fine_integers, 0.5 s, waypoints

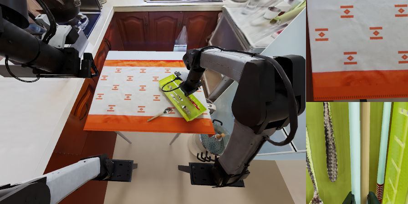R 373 -144 51, -2 -1 -100, 56 -83 0, 10. L 275 271 310, 46 -1 -89, -1 -100 1, 98. Camera 31 26 558, 49 3 -87, 4 -100 -2
37331,-14358,5134,30005,9128,-338,1047,27476,27144,31028,30447,-59,7449,9820

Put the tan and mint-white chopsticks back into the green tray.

37415,-14564,3640,29979,9184,-189,0,27469,27142,31033,30445,-52,7448,9820
